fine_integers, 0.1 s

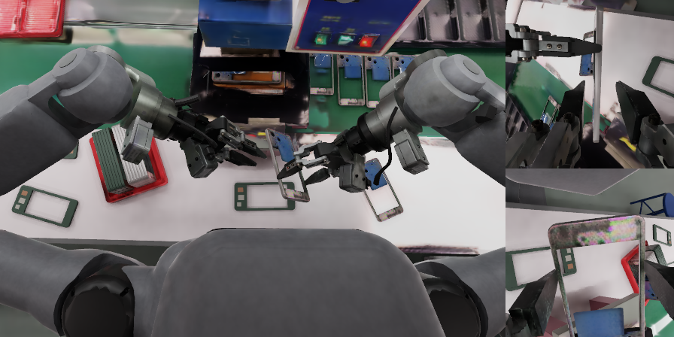R 204 -56 240, -34 63 -70, 5 75 66, 76. L 235 20 284, -20 -78 -59, -38 62 -69, 28. Camera 110 24 880, 18 0 -98, 2 -100 0
20352,-5591,24042,1111,-26136,-9934,7596,23527,1965,28412,3704,-25004,11742,2838

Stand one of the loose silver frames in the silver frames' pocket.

20359,-5583,24062,1106,-26135,-9935,6552,23797,-423,26053,3707,-24954,11691,2638
